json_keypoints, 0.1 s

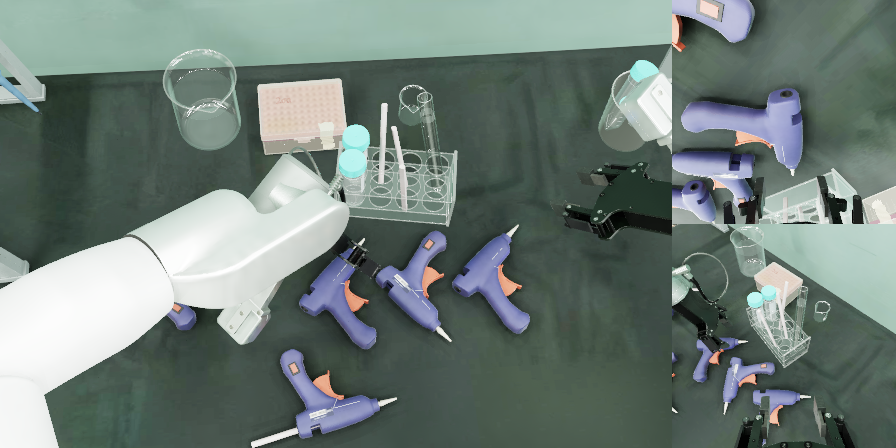R 500 -184 246, 51 56 -65, 74 -67 0, 42. L 527 57 61, 23 -25 -94, 64 77 -4, 51. Camera 68 78 1071, 44 -1 -90, -2 -100 0
{"right": {"points": [438.1, -251.1, 324.4, 476.8, -162.9, 246.3, 522.6, -204.5, 246.6]}, "left": {"points": [498.9, 86.4, 174.1, 549.6, 83.9, 59.7, 504.2, 29.6, 62.7]}}

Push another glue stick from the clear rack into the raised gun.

{"right": {"points": [438.6, -252.1, 326.5, 478.1, -164.0, 248.9, 523.5, -205.2, 249.3]}, "left": {"points": [499.2, 86.3, 166.3, 549.6, 83.8, 51.9, 504.5, 30.0, 54.8]}}
